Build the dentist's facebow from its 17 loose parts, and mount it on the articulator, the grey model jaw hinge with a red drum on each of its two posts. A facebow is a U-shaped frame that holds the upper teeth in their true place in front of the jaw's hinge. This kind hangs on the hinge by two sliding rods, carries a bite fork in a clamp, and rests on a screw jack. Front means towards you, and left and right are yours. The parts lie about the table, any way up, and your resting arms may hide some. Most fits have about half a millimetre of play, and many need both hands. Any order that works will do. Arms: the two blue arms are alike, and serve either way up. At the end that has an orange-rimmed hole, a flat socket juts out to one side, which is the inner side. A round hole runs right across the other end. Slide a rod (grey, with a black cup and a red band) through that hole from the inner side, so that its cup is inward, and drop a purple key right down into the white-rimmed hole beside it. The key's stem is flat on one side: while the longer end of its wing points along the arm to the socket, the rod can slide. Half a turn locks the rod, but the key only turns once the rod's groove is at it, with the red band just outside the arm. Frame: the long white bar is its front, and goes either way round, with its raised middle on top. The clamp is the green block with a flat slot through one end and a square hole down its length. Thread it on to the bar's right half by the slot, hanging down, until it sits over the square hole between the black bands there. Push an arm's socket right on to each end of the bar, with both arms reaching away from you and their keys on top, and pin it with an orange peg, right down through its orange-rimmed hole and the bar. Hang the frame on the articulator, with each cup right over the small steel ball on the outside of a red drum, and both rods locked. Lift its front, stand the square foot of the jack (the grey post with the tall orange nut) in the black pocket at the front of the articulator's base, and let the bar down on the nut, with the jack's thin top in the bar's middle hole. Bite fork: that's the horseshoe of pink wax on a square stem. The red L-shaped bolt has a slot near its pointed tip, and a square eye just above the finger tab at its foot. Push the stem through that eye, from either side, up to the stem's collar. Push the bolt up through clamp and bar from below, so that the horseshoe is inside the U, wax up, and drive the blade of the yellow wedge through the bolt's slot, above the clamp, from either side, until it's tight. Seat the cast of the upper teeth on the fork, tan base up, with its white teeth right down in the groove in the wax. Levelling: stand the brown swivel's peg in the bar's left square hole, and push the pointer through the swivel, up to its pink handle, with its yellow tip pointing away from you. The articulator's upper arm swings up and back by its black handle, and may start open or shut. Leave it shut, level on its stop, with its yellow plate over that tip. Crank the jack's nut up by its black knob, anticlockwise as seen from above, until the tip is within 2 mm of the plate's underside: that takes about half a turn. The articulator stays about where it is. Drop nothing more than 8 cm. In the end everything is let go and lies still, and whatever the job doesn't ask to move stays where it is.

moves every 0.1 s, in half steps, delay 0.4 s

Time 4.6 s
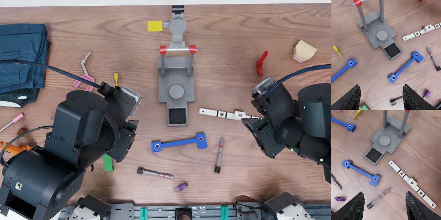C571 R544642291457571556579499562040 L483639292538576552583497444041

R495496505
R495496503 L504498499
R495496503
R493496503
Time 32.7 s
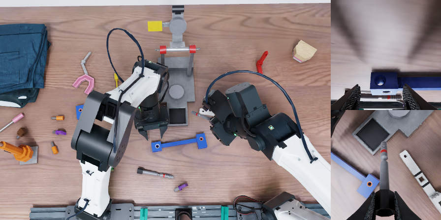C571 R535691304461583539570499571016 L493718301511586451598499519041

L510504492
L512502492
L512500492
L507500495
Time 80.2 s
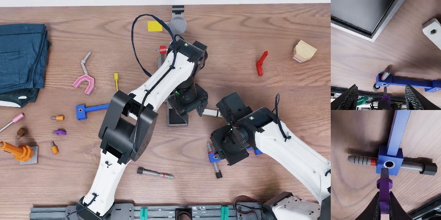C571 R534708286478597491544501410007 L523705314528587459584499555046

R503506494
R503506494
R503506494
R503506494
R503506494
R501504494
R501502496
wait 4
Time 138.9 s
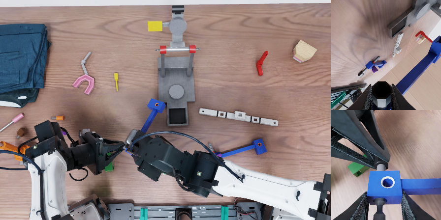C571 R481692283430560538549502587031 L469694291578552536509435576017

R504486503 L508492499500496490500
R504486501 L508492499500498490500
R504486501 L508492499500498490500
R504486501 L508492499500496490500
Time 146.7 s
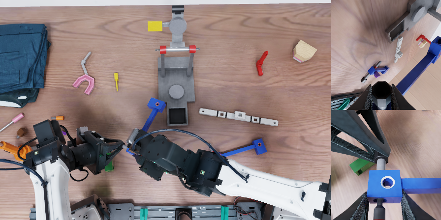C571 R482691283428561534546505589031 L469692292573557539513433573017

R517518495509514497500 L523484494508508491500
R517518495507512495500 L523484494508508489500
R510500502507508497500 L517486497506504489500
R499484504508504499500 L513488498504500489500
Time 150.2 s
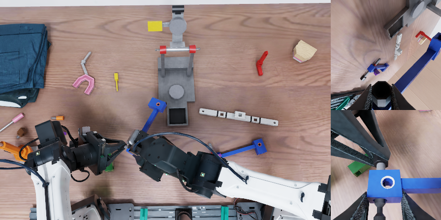C571 R481692283429560537548502588031 L470691291574555538515431571017

R508500499505502497500 L492486511509502508500
R508500499505502497500 L492486511509504508500
R506498499 L497492508506502503500
R504496501 L502496502504500499500
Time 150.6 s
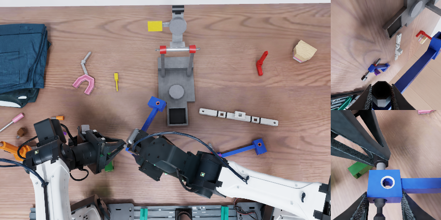C571 R481691283429560538548502587031 L470690292574555538516430570017

R504496499 L502496502
R502496498
R502496498
R502496498
R502496498
R502496498
R502496500
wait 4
R509516496501500496500 L493496505501500506500
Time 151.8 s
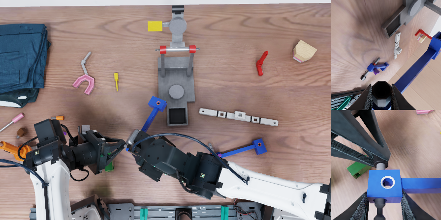C571 R481690283430560539549501587031 L470690292575554538516429569017

R518532493499500494500 L486490510502500511500
R519532493497500493500 L484490511504502511500
R518530493497500493500 L481490513506502511500
R518532493497500493500 L481492515506502511500
R518532493497500491500 L481494515504502511500
R519532495497500491500 L483494515504500511500
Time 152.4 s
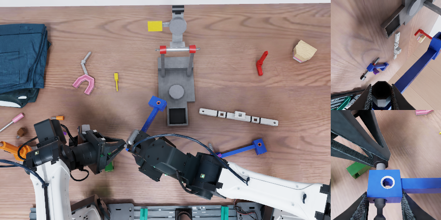C571 R481690283430559540549500587031 L470690292575554538516429569017

R519532495497500491500 L483494513504500511500
R509516497499500496500 L488498510501498506500
R500502500500500500500 L491504504498498502500
R502502500 L491504504
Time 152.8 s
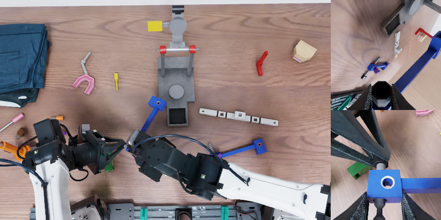C571 R481690283430559540549500587031 L470689292575554538517429568017

L491504504
L491504504
L491504504
L491504504
L491504504
L491504504
L491504504
L491504504
L491504503499498506500
L491504503499498506500
L491504503499498506500
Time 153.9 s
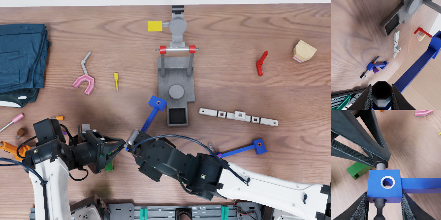C571 R481690283430559540549500587031 L470689292576553538516429568017

L491504503499498506500
R503504505498500500500 L498504500499502508500
R505504507496500501500 L505504497500504510500
R504518503493504495500 L495500505502504511500
R501530492492506488500 L483494513504502511500
R504528501490502488500 L481494515504500511500
R504524509490498488500 L481494515504502511500
R505524507490494488500 L481494513506502509500
R504524503490492490500 L483494513506502511500
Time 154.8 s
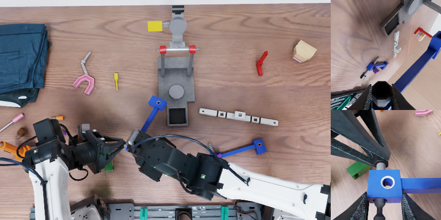C571 R481690283430559540549500587031 L470689292576554538516429568017

R505524497492498488500 L485494514508502512500
R503524492492502486500 L485494514508502512500
R510526492497504493500 L485494514508502512500
R519528493502506502500 L485494514508502512500
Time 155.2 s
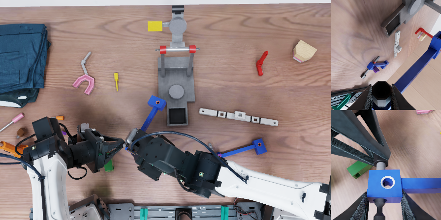C571 R481690283430561538548501588031 L469690292576554536516430570017

R520532489 L486494512508502512500
R520530489 L488494512508500512500
R507510497500502498500 L492496509503498505500
R496496501502500500500 L497502504500498500500
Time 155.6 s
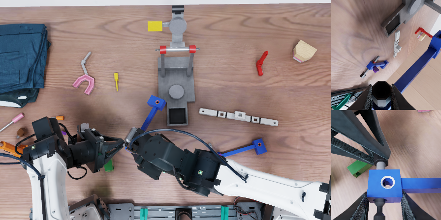C571 R481690283430560538548501588031 L469690292576554536516430569017

R498498502 L497500504
L497500504
L497500504
L497500504
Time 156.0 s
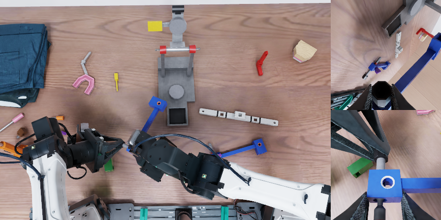C571 R482690283429559539548501588031 L469690292575555536517430569017

L499500504
L499500504
hold
hold
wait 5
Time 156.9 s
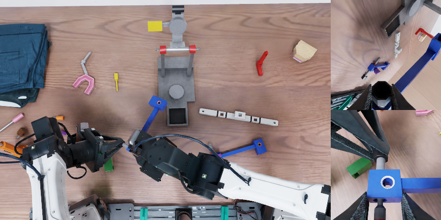C571 R482690283429559540549500587031 L469690293576554537517429568017

R498514498497502495500 L501502496502494511500
R500528498493504493500 L501500494505490519500
R499526496493502495500 L502502490501490518500
R501524494493502495500 L504506489494494509500
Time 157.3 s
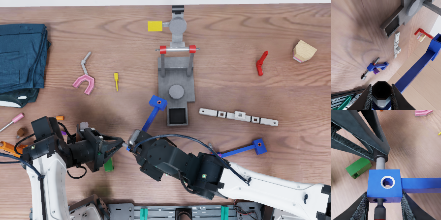C571 R482690283429559540549500587031 L469689293576554537517429569017

R501522494493502495500 L508508489492498501500
R503520496492502497500 L508506491
R501518496494502497500 L507504493
R501518496494502497500 L507502493
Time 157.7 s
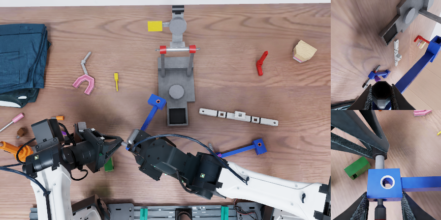C571 R481691284430559540549499587031 L468689293568559543520428566017

R500504498498500502500 L505500495497500495500
R498488498501498504500 L505500495497498491500
R501492496 L505498495497498491500
R501492496 L507498495497500493500
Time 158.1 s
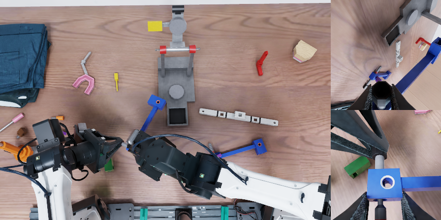C571 R482691284431560540550499587031 L468689293568559543519429567017

R501492496 L507500495497500493500
R501494496 L507498495497500493500
R501494496 L507498495497500493500
R501494496 L507498495497500493500
R501492496 L507500495497500493500
R501494496 L507498495497500493500
R501494496 L507500495497500493500
R501494496 L507500495497500493500
R501494496 L507500495497500493500
R501494496 L507500495497500493500
R501494496 L507500495497500493500
R501496496 L507500495497500493500
R498496498 L505502495
R506514491496496499500 L500490500505504507500
R513530484492494497500 L497478504513508517500
R506528489491500492500 L500488498509506516500
R500524498490504488500 L503498496506504513500
R499508506493500493500 L505498495503504509500
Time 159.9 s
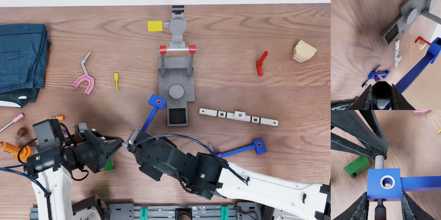C571 R482691284431560540550499587031 L468689293569558543519428567017

R500496510496496499500 L505498495503504507500
R507512507494492497500 L505498497505504507500
R516530503493490495500 L505498497505504507500
R504526499494494491500 L505500497505504507500
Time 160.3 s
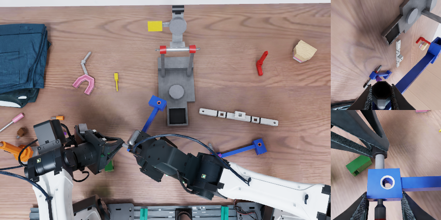C571 R482690283431562539549499587031 L469689292567560543520429567017

R494524499492498486500 L505500497505506505500
R500522500499504496500 L505500497505506505500
R507524497503510505500 L502500498505506505500
R511528498504510503500 L504498499505506505500
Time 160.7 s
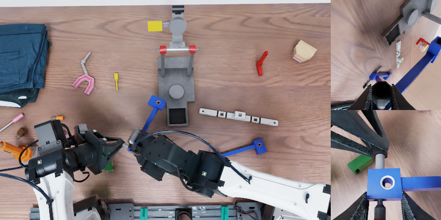C571 R483690283430562536547501588031 L469688292566561544520429568017

R513524496500508498500 L507496497506508503500
R502508500500504500500 L504496499504504501500
R493492505502502502500 L502494500503502496500
R493492505 L502494500
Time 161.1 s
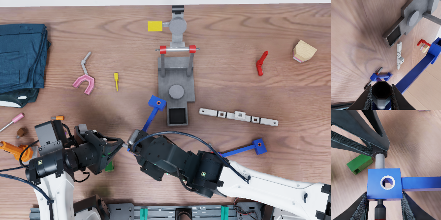C571 R483691283430560538548500588031 L469689292566562543522429567017

R493492505 L504494501
R493492505 L504494501
R493492505 L504494501
R493492505 L504494501
R493492505 L504494499
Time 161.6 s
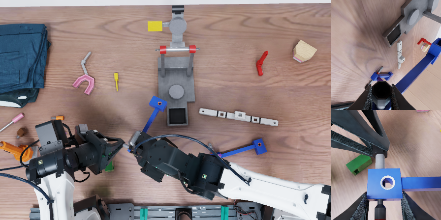C571 R483691283430560539548500587031 L469689292566561543522429567017

R493492505 L504494499
R493492505 L504494499
R493494505 L504494499
R493494503 L504494499
R493494503 L504496499
R493494503 L504496499
R493496503 L504496499
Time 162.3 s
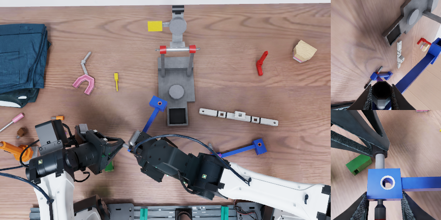C571 R483691283431560539549500587031 L469689292566561543521429567017

R493496503 L504496499
R493496503 L504496499
R493496503 L504496499
R493496503 L504496499
R496496501 L502496500
R498498502
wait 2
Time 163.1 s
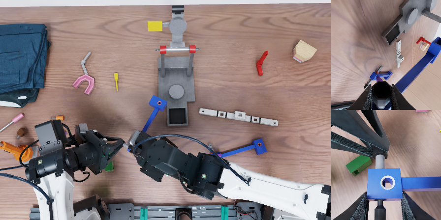C571 R482691283431560539549499587031 L469688292567560544521428566017

R498498502502500502490 L502498500502500500514
L500498502502500500512
L496502499499498504506
L492508499497498508500
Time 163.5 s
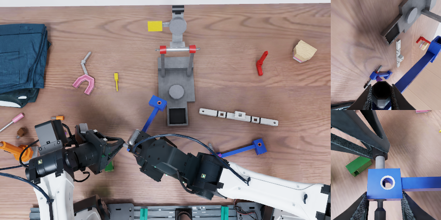C571 R482691283431560539549500587031 L469688292567560543522428566017

L490510498496498509500
L488510500498496510500
L487512502498496512500
L487512502498498512500
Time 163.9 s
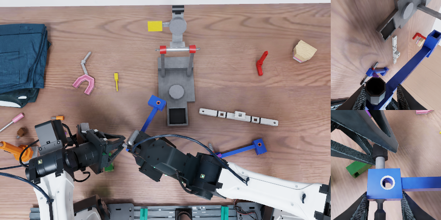C571 R481691283430560540549500587031 L471687292570556543519426565029

L487512502498496512500
L487512502498496512500
L487512502498496512500
L486512501498496512500
L486512501500496512500
L486512501500496512500
L487512502500498512500
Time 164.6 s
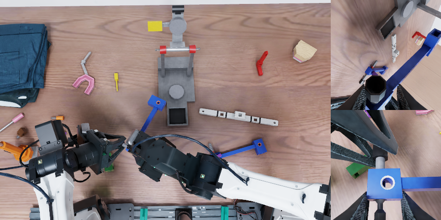C571 R481691283430559540549500587031 L471686292571556543518427565029

L487512502500498512500
L487512502498498512500
L487512502498498514500
L486514501499498514500
L486514501499496514500
R539520511497500495490 L470500499501498518500
R573540521493502493490 L454484494502498523500
R606546531493504493490 L445478492506500525500
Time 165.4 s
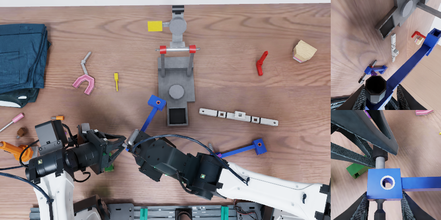C571 R481690283430559540549500587031 L471686292571555543517426565029

R617538539496504497490 L445486490508504526500
R619532529502506502490 L460502487505516529500
R618536519503506505490 L472508489504528533500
R590556486503512505490 L486516501500546543500
R562572462503516505490 L494526513498558555500
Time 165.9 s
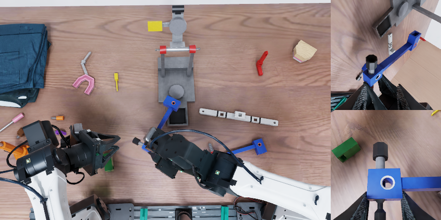C571 R498697287433563540553502585031 L467680290570556545515427567029

R514566448500516500490 L508536522497570564500
R483558448497518493490 L513544527496576568500
R456518472500520498490 L520548536501578573500
R453496491502522502490 L521552542507578574500
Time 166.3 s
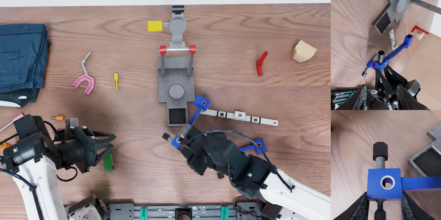C571 R513705286432558546557502582031 L467677292573560533533427559029

R468482510503522505490 L533552544513576575500
R474472520504518509490 L540552550519576575500
R484476520505514507490 L554552548526576572500
R487484516504510503490 L563552548532576571500
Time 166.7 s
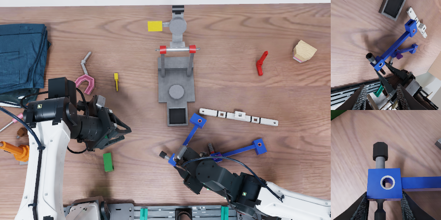C571 R509712276435561545558502582031 L478679297565576502570438535029

R485484514504508503490 L578552540537578568500
R486484512504506503490 L589552538543578565500
R484484511504506503490 L584550531545570557500
R484484511504506503490 L577544526546562551500
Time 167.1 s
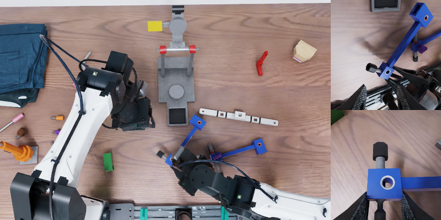C571 R507711277435559549562503578031 L495684302542589485590457495029

R484484511504506503490 L552536526543546542500
R484484511504504503490 L535528529540536536500
R484484511504504503490 L504518533533522530500
R484484511504504503490 L489512537528512525500
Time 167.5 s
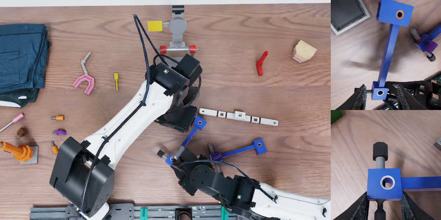C571 R508711277436559549562503578031 L517690300519597485585476453029

R484478511506504503490 L470518533520502522500
R482472511507502505490 L461528525512496523500
R482472511507502505490 L461528524512496523500
R482472511507502505490 L464528522512498523500
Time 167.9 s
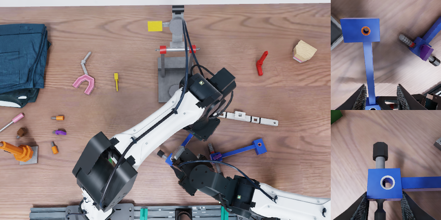C571 R507711277436559549563503578031 L524693299511599492579486440029

R482472511507502505490 L464528520512498523500
R484472511507502505490 L464528520512498523500
R484474511508502503490 L464528520512498523500
R484474511508502503490 L466526522513498521500
R484476511508502503490 L466526522513498521500
R484476511508502503490 L469520523513498519500
R484476511508502503490 L471518525513498519500
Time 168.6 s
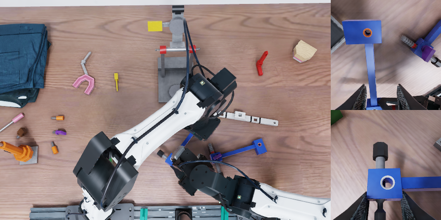C571 R507711277435558550563503578031 L524693300510599492579487440029

R484476511508502503490 L471518525513498519500
R484476511508502503490 L471518525513498519500
R486480510506502503490 L471516525515498517500
R491488506 L471514523515498517500
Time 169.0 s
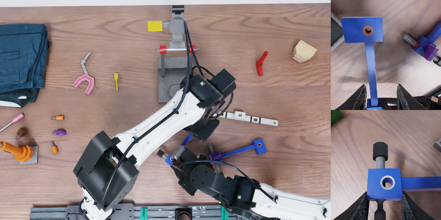C571 R507711277435558550562503578031 L523694299509599491579487440029

R497498504 L474512522513498517500
L476508520512498514500
L478508520512498514500
L478508520512498514500
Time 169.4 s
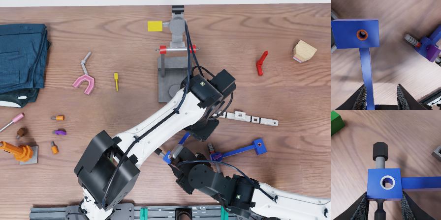C571 R505707279435555552563502578031 L523695300507599492579489440029

L478508520512498514500
L478508520512500512500
L478508518512500512500
L478508518510500512500
L478508518510498512500
L478506518512498512500
L478508518512498512500
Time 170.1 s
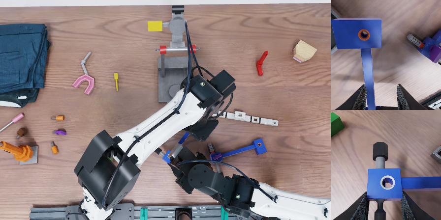C571 R505708279435555552563501578031 L522695300507599492579490440029

L478508518512500512500
L477522524511498516500
L474536530511498520500
L474548532508498522500
L474554530506498521500
L475544526507500519500
L474536522509500516500
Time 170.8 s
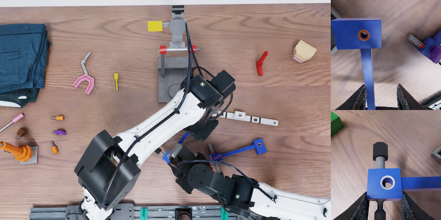C571 R505708279435556552563501578031 L522697300506600492579491440029

L474530520510500514500
R498494500 L472530519510500514500
R498492502 L472526517509500516500
R498490502 L472524517509500516500
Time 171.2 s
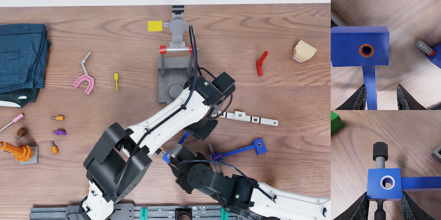C571 R505708279435556552563501578031 L522702301503599490580492440029

R497490504 L472524519509500516500
R497490504 L472524519509500516500
R497490504 L475524516508500514500
R497490504 L477524512506500511500
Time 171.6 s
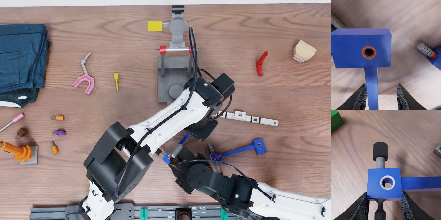C571 R506709278436557551563503577031 L523704301503599490580492440029

R497490504 L477522512506500513500
R497490504 L475522514506500513500
R497488504 L475522514506500513500
R497490504 L475520514508500514500
R497490504 L475522514508500514500
R497490504 L475522514508500514500
R497490504 L475522514506500513500
R497490504 L475522514506500513500
R497490504 L475522514508500514500
R499490504 L475522514508500514500
R499490504 L475522514508500514500
R499490504 L475522514508500514500
R499490504 L475522514506500513500
R499492504 L472522517509500516500
R497492504 L470522521511500518500
R499492504 L470522521511500516500
R499492504 L470522519509500516500
R499492504 L473522515507500516500
R499492504 L477522514506500513500
R499492504 L477522514506500513500
R499492504 L475522514506500513500
R499492504 L475522514508500514500
R500492502 L475522514508500514500
R500492502 L475522514508500514500
R498492502 L475522514506500513500
R498494502 L475524514506500513500
R498494502 L475524514506500513500
R498494502 L475524514506500513500
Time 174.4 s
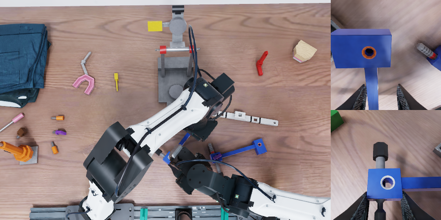C571 R506709278436557551563502578031 L523704301504599491580491440029

R498494502 L475524514506500513500
R498494502 L475524514506500513500
R498494502 L475524514506500513500
R498494502 L475524514506500513500
R500494502 L475524514505500515500
R500496502 L475524514505500515500
R498496502 L474524520509500516500
R498496502 L473524524511500516500
R500496502 L473524524511500516500
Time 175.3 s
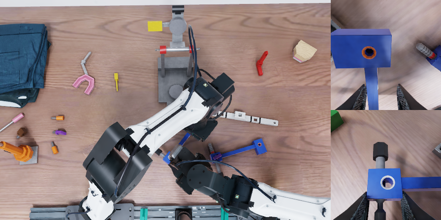C571 R506709278436557551563502578031 L523703302504599491580491440029

R500496502 L474524522511500516500
R500496502 L474524518507500516500
R500496502 L476524512506500513500
R500496502 L475524514506500513500
R500496502 L475524514506500513500
L475526514505500515500
L475528514505500515500
L475528514505500515500
L475528514505500515500
L475528514505500515500
L475528514505500515500
L475528514505500515500
L475528514505500515500
L475528514505500515500
L475528514505500515500
L475528514505500515500
L475528514505500515470
L475528514505500515470
L483528505502502513491
L486528499502502513500
L486528501502502513500
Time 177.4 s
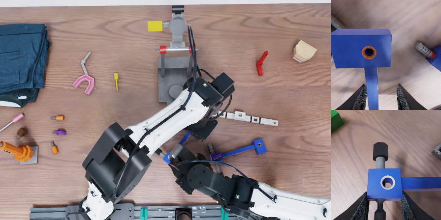C571 R506708278436557552563501577031 L521703303502600493581494441009

L486528499502502513500
L486528499502504513500
L486528499502504513500
L486528501502504513500
L486528499502502513500
L486528499502502513500
L486528499502502513500
L486528499502504513500
L486528499502504513500
L486528499502504513500
L486528501502502513500
L486528499502502513500
L486528499502504513500
L486528499502504513500
L499500506504502503514
L512470512505500495510
L500466502512504502527
R500504498 L483468491518508511519
R507514495494502497490 L477480492518508515510
